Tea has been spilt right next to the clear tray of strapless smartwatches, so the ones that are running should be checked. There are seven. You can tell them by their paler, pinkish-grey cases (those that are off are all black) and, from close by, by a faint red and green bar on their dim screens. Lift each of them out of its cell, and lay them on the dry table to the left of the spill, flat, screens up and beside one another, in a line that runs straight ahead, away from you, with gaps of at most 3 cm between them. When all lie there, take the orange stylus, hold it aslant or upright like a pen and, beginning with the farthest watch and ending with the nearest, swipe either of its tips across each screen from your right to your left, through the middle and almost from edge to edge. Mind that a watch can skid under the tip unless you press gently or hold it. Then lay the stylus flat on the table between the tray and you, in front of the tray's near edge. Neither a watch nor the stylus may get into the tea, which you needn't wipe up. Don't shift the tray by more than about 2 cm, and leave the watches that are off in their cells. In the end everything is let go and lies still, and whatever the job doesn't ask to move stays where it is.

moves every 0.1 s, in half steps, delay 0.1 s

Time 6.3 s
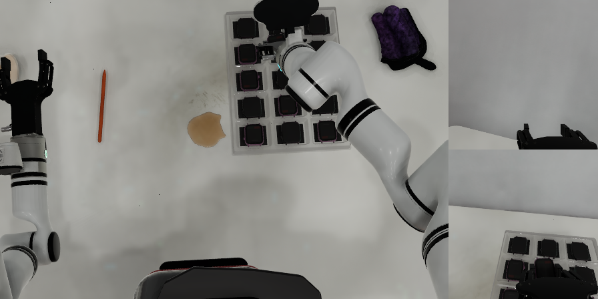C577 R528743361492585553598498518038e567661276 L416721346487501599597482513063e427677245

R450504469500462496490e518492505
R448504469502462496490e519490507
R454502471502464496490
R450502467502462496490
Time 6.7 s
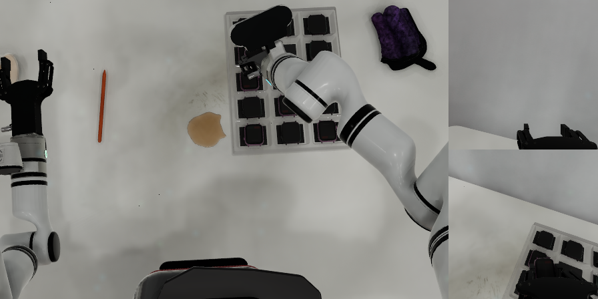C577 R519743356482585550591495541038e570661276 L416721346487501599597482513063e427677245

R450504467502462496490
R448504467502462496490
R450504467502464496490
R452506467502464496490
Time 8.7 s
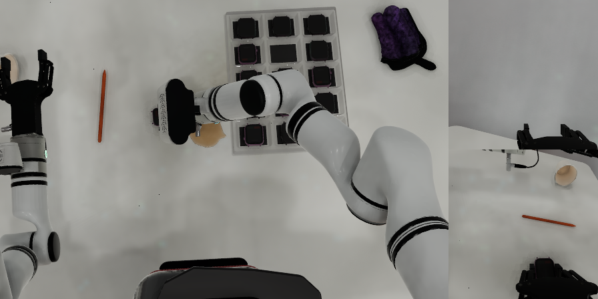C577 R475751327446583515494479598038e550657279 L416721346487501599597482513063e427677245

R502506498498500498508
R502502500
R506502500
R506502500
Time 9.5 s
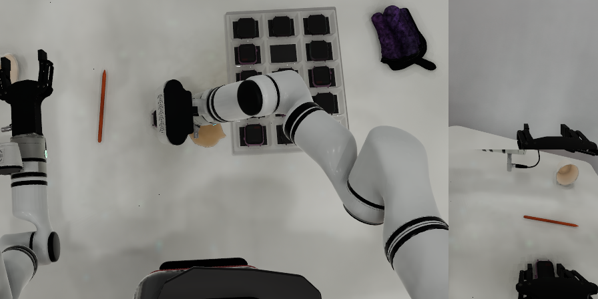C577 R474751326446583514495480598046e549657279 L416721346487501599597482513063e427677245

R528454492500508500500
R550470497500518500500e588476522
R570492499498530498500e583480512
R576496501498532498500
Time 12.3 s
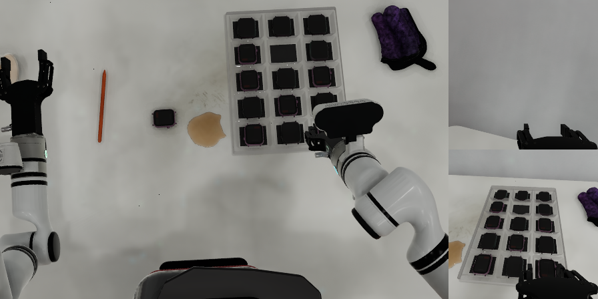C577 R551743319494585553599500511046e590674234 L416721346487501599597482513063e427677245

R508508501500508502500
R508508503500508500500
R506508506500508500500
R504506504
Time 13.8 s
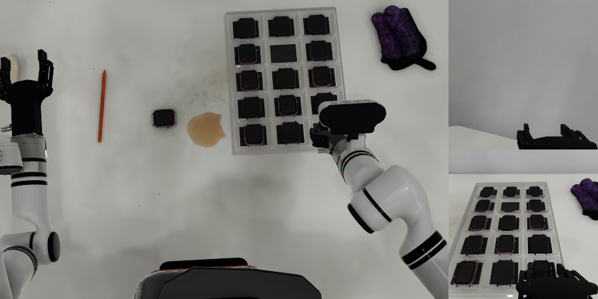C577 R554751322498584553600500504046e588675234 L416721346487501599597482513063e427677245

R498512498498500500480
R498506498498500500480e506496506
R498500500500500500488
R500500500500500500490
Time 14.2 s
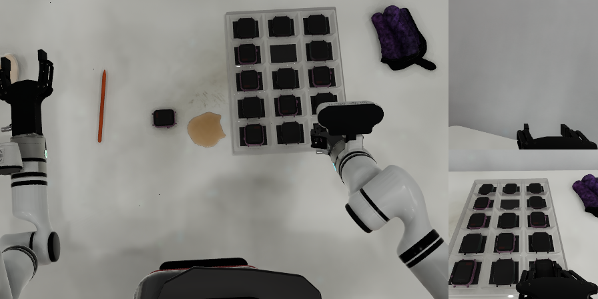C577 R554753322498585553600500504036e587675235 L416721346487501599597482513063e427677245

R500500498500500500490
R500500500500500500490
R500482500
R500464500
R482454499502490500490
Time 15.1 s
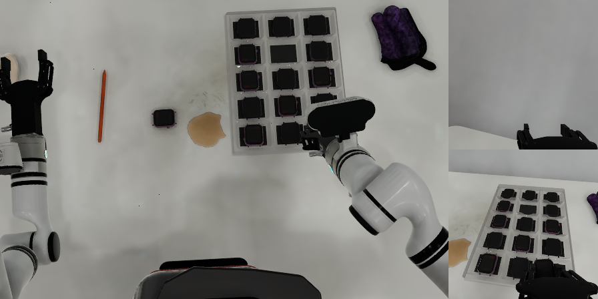C577 R546744319489585551598500521036e591673238 L416721346487501599597482513063e427677245

R435496484502464500490
R433496485502464500490e497498516
R433498485502462500490e495498518
R431500483500464500490
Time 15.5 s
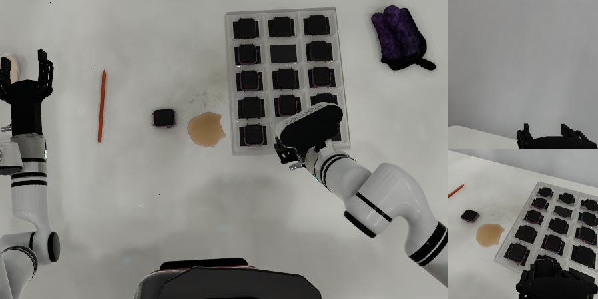C577 R534744316478585548590499544036e593672241 L416721346487501599597482513063e427677245

R433498483500464500490
R433498485502464500490
R435498484502464500490
R433498485500462500490
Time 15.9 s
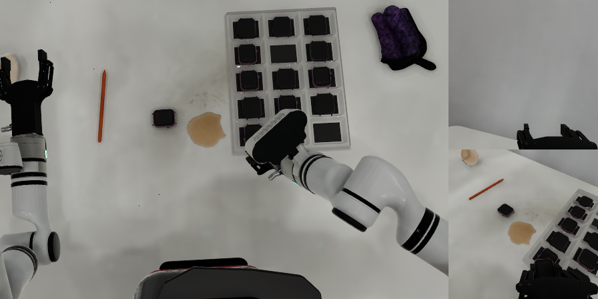C577 R518744311464585539572499569036e592670249 L416721346487501599597482513063e427677245

R435498486500464500490e481494541
R435498490502464500490e475494540
R429498489500464502490
R429498495500464502490
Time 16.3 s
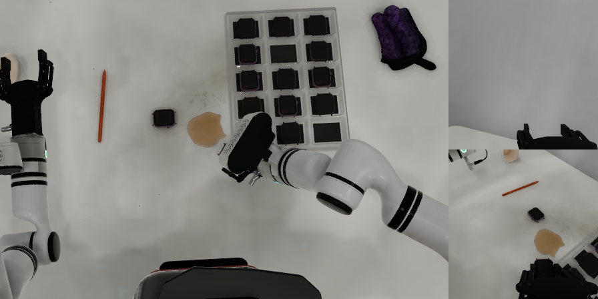C577 R505744307456585528551498586036e588668259 L416721346487501599597482513063e427677245

R432498501500464500490
R432496509502464500490
R431496515502464502490
R431498521500464502490
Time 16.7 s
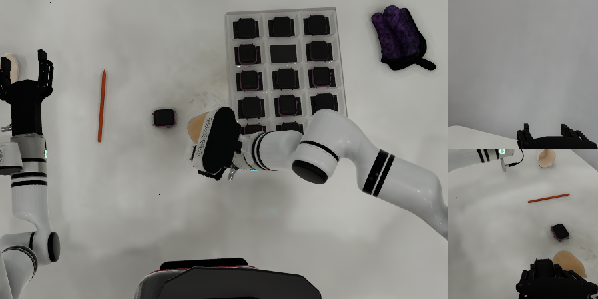C577 R492745308450585515525497597036e580663271 L416721346487501599597482513063e427677245

R432498529500464500490
R432502531500468502490
R434512525498472502490
R456528507496486500490
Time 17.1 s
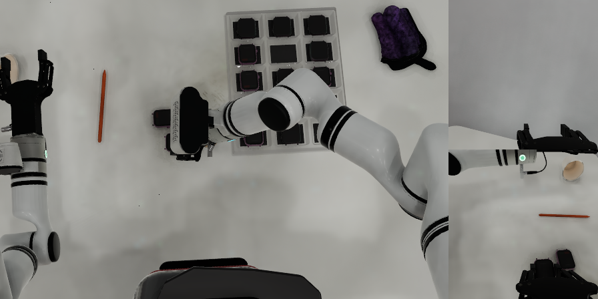C577 R480746315447585503498495600036e564657280 L416721346487501599597482513063e427677245

R474536494
R489532491
R494520494
R494508496498500500514
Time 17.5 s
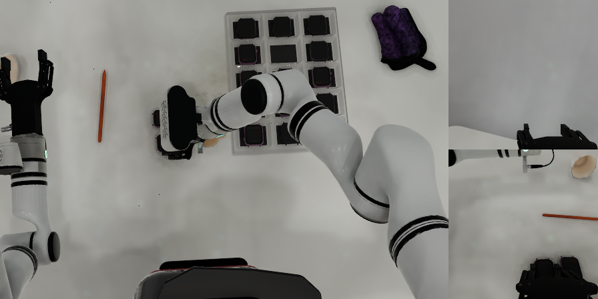C577 R476752315447585500494496600036e551657279 L416721346487501599597482513063e427677245

R496502498498500500510
R494498496500500500506
R496498496
hold
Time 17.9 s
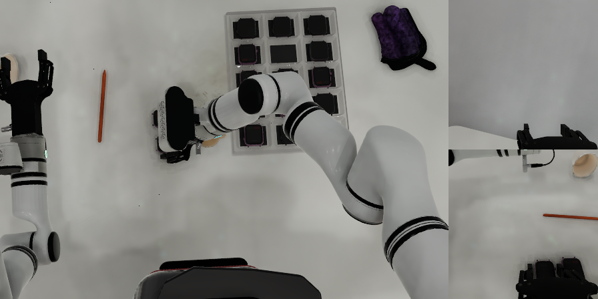C577 R476753315447585500495497600045e549657279 L416721346487501599597482513063e427677245

R504502502
R504490500
R502478500
R510462501500506502500
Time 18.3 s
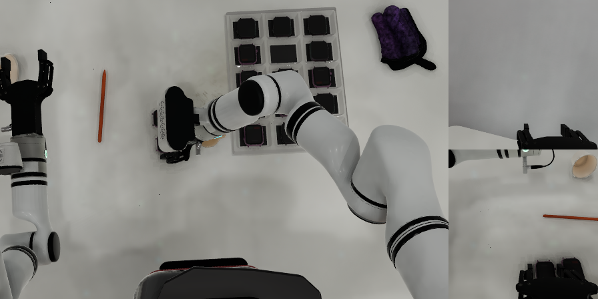C577 R476751315447585500495497600045e552657279 L416721346487501599597482513063e427677245

R520454501500512500500
R532470504502522500500e581488513
R538488505502532500500e575492505
R542496503502536500500
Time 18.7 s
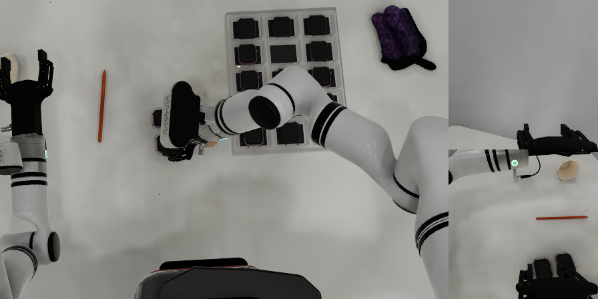C577 R478745314447585505507499600045e563656281 L416721346487501599597482513063e427677245

R538496503504536500500
R536496498502534500500
R536496498502534500500
R538500495500536500500
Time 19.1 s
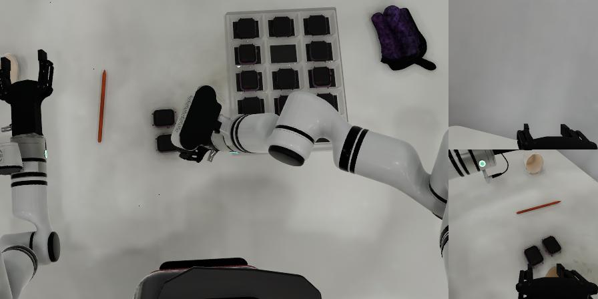C577 R486744315451585520535499594045e574657279 L416721346487501599597482513063e427677245

R534498496500536502500
R532498492500536502500
R532498492500538502500
R530496492498538502500
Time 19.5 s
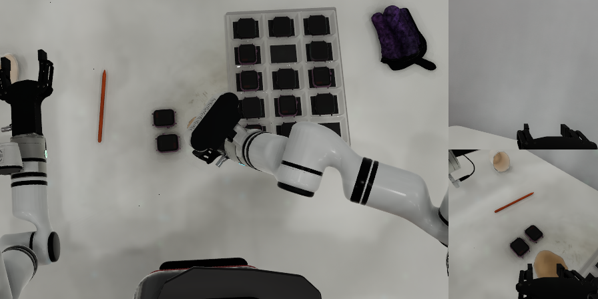C577 R496744316460585535563498578045e578665269 L416721346487501599597482513063e427677245

R528496492498538502500
R528496494500538502500
R528496492500538502500
R528494494500538502500
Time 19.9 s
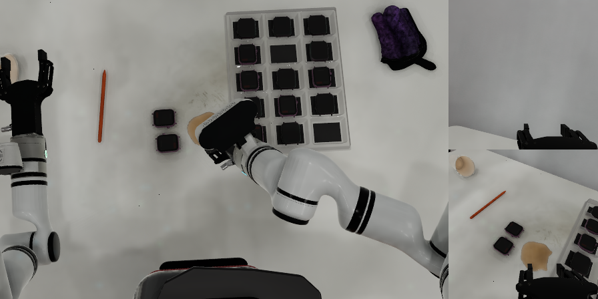C577 R502744316470585543580498559045e577671261 L416721346487501599597482513063e427677245

R528494494498538504500
R528494494498540504500
R530494496500540502500e481506491
R522496499500534502500e488500507
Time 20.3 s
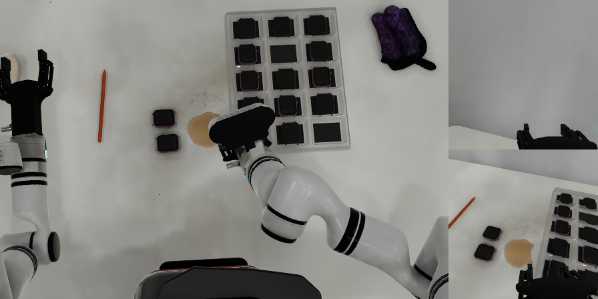C577 R511744316485585550596499529045e573675254 L416721346487501599597482513063e427677245

R519496507502524502500
R516500505502520502500
R510500501500514502500
R506502502500508502500e504488526
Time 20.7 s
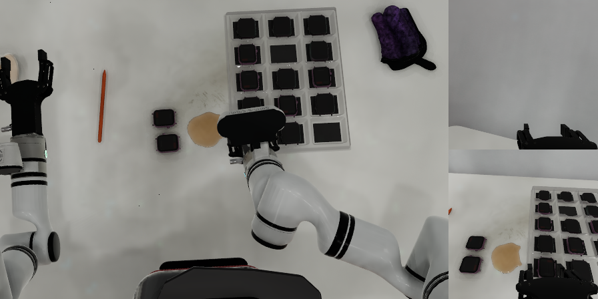C577 R516744316494585553599500512045e571675254 L416721346487501599597482513063e427677245

R506502506500508502500e508484534
R513502513502506498500
R509502511502506500500
R505502508502506500500
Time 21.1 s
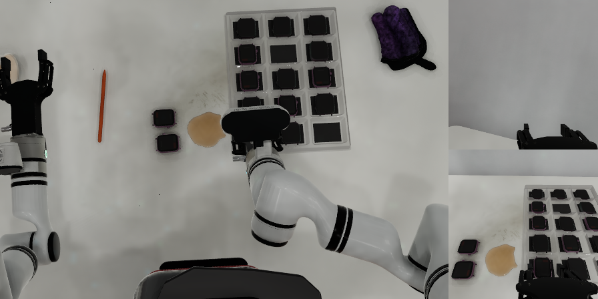C577 R518745317496585552600500507045e571674258 L416721346487501599597482513063e427677245

R498498504e501490518
R494498500e505490518
R498496502
hold
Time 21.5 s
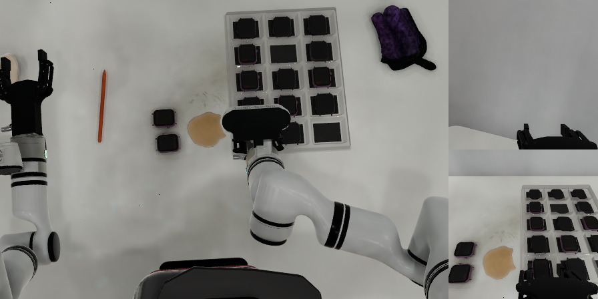C577 R518745318498585553600499504045e571673260 L416721346487501599597482513063e427677245

hold
R498498500
R498498500
R498498500
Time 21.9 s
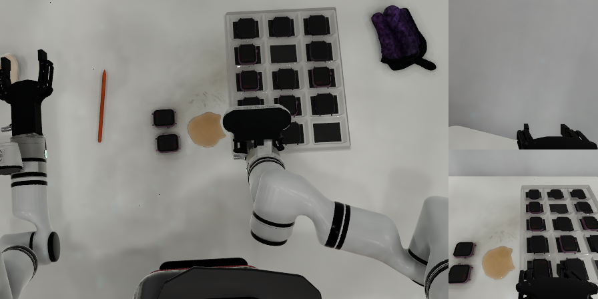C577 R519745318498585553600499504045e571673260 L416721346487501599597482513063e427677245

hold
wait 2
R498512506
R497524510
R499528508
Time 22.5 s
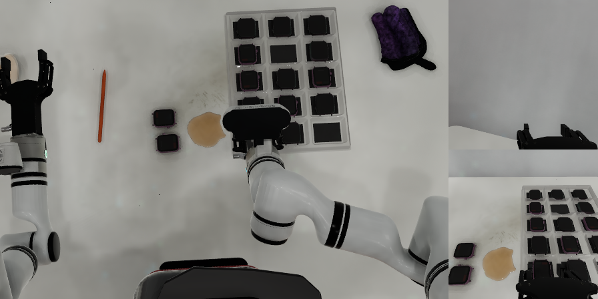C577 R518747319498585553600500504045e571673260 L416721346487501599597482513063e427677245

R494526502e497492516
R496524500e499490518
R502520506
R504512504500500500480
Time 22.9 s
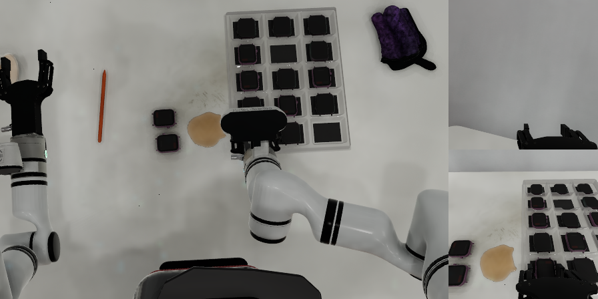C577 R517751319497585553600500504045e570672262 L416721346487501599597482513063e427677245

R502504500500500500480
R500500500500500500488
R502500500500500500488
R502502500500500500488
R500482500
R498462500
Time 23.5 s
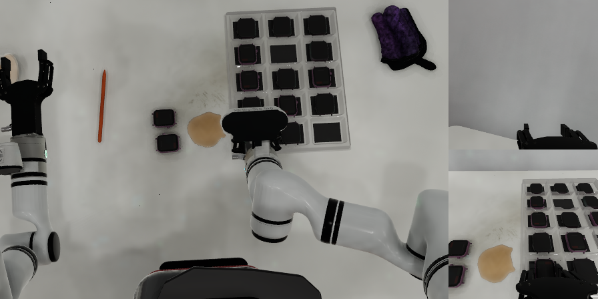C577 R518753320497585553600500505038e570672262 L416721346487501599597482513063e427677245

R490454499500490500490
R481456491500478500490e526474532
R475474486500470500490e532474530
R475490486500464500490
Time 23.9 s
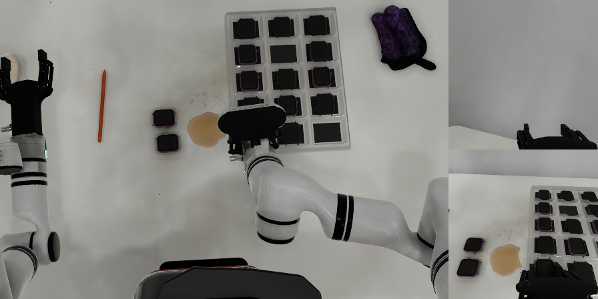C577 R515745318493585552599501512038e573669265 L416721346487501599597482513063e427677245

R473498482500462500490
R471500482502462500490
R469500480500462500490
R469498480500462500490
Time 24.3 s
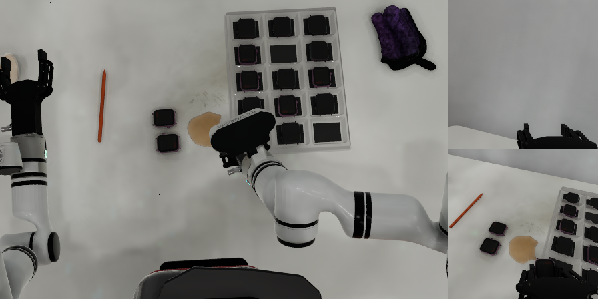C577 R509744314479585549592500539038e579665269 L416721346487501599597482513063e427677245

R469498484500462502490
R467498486500462502490
R469498490502462500490e507480516
R467500490502462500490e501482518
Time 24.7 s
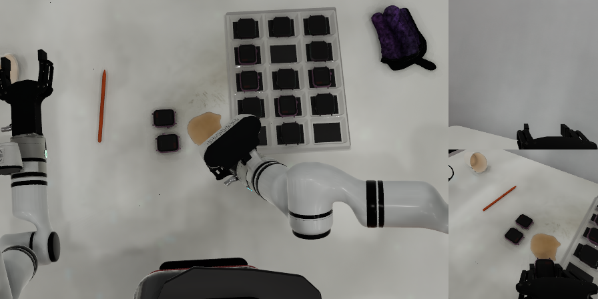C577 R501744308464585539574501567038e582659274 L416721346487501599597482513063e427677245

R465500490500466500490
R465500492500464500490
R464498494500462500490
R466496498500464500490e480468529
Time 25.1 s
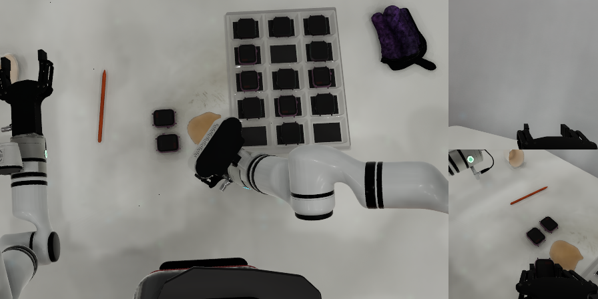C577 R495745305456585529556501583038e581655278 L416721346487501599597482513063e427677245

R462494499502464502490e474472528
R460498495500466502490
R460498497500464500490
R458492505500464502490e450466527
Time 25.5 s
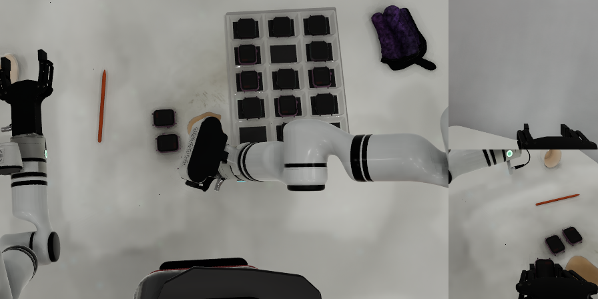C577 R487746302450585513526501596038e575647285 L416721346487501599597482513063e427677245

R454490507500464502490e462498507
R453498491496466502490
R459520487494476502490
R467540490494488500490
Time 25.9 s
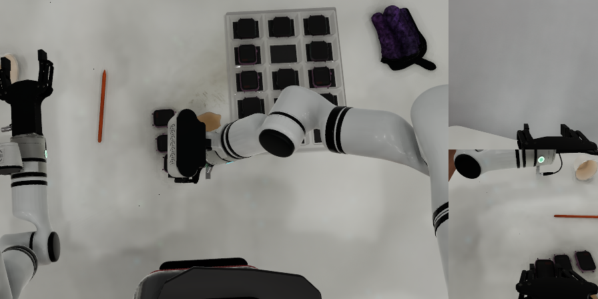C577 R481745303447585502500498600038e567645288 L416721346487501599597482513063e427677245

R485544487496494498490
R487534489
R496518494498500500514
R498506496498502500508
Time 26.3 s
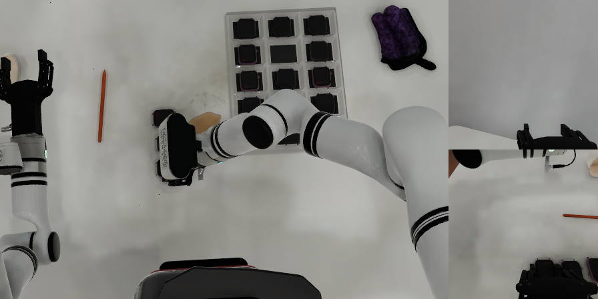C577 R477752303448585497493499600038e560652284 L416721346487501599597482513063e427677245

R498500496498502500505
R498500496
hold
hold
